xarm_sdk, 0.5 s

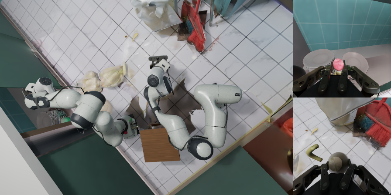R 344 -139 185, 43 -16 -89, -36 -93 -1, 64. L 412 868 404, -10 90 -43, 99 14 5, 33. Camera 71 -240 1289, 6 27 -96, -35 -90 -27
right.set_servo_cartesian([343.6, -138.7, 185.4, -179.4, -27.2, -21.4])
right.set_gripper_position(618)
left.set_servo_cartesian([411.6, 868.1, 404.1, 173.0, -64.2, 104.3])
left.set_gripper_position(319)

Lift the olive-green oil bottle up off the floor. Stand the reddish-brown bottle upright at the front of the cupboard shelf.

right.set_servo_cartesian([339.2, -140.1, 181.5, -180.2, -25.9, -20.6])
right.set_gripper_position(235)
left.set_servo_cartesian([411.1, 868.5, 399.2, 171.4, -64.9, 105.7])
left.set_gripper_position(0)
